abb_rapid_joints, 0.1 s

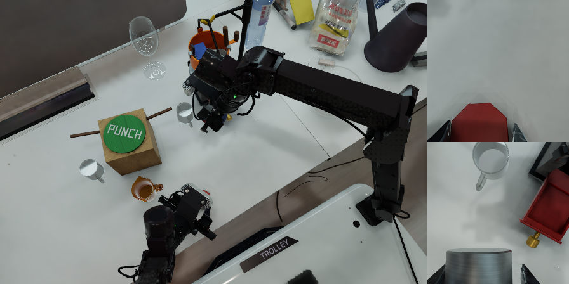R joints 35 119 117 -67 4 8, 399 -40 147, 27 15 -95, 43 -90 -2, 46. L joints -29 82 20 23 28 24, 244 89 25, 36 -74 -57, -90 -43 -1, 45. Camera 117 126 771, 32 -18 -93, -48 -87 1
T_ROB_R: MoveAbsJ [34.9,119.2,116.9,-66.6,4.1,8.1], vmax, fine, tool0;
T_ROB_R: g_MoveTo 45.9;
T_ROB_L: MoveAbsJ [-29.1,82.1,19.7,23.4,28.2,23.7], vmax, fine, tool0;
T_ROB_L: g_MoveTo 44.7;

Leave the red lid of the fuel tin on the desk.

T_ROB_R: MoveAbsJ [36.8,121.0,117.5,-68.3,15.7,-12.8], vmax, fine, tool0;
T_ROB_R: g_MoveTo 32.9;
T_ROB_L: MoveAbsJ [-29.1,82.5,19.7,23.3,28.3,23.7], vmax, fine, tool0;
T_ROB_L: g_MoveTo 32.9;
